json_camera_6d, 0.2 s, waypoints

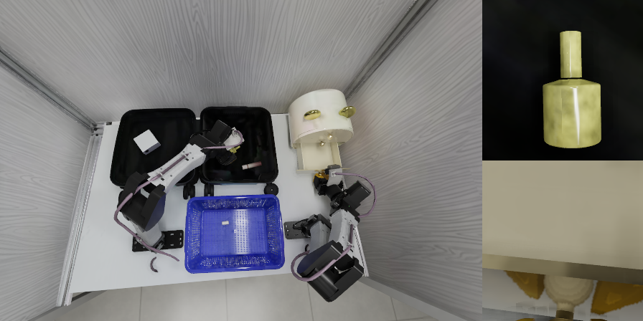R 345 65 864, -18 -57 80, 98 -14 12, 21. L -60 -42 867, 29 2 96, 57 80 -19, 58. Camera 881, 4 -29 -96
{"right": {"position": [0.345, 0.065, 0.864], "rotation": [-0.044, -0.806, -0.591, 0.982, -0.144, 0.123], "gripper": 0.021}, "left": {"position": [-0.060, -0.042, 0.867], "rotation": [0.771, -0.599, -0.215, 0.569, 0.800, -0.191], "gripper": 0.058}}

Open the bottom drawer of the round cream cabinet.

{"right": {"position": [0.345, 0.064, 0.861], "rotation": [-0.080, -0.788, -0.611, 0.979, -0.177, 0.101], "gripper": 0.017}, "left": {"position": [-0.060, -0.042, 0.867], "rotation": [0.772, -0.599, -0.214, 0.568, 0.800, -0.191], "gripper": 0.058}}
